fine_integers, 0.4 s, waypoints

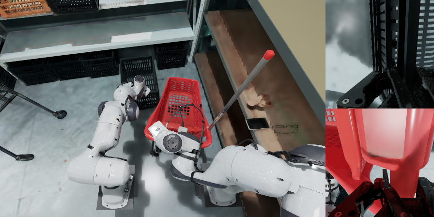R 189 57 704, 34 17 -92, -93 19 -31, 36. L 731 217 272, 19 8 -98, 97 12 20, 22. Camera -107 45 1639, 46 -2 -89, -2 -100 1
18906,5690,70393,-17881,21009,-1390,3571,73084,21667,27208,20061,22777,2906,2207

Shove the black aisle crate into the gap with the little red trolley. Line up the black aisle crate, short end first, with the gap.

19234,6481,71533,-17686,20836,-1295,32,73536,21599,27333,20036,22766,2886,2
